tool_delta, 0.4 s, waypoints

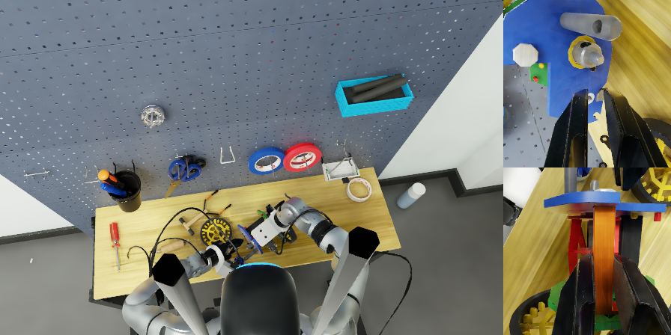R 48 1018 280, -40 91 -10, -62 -19 76, 13. L -27 1055 258, 70 52 50, -39 86 -34, 12. Camera 1128, 1 90 43, 100 -1 0

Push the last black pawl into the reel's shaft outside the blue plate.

R500500500500500500487 L492496485501500498509
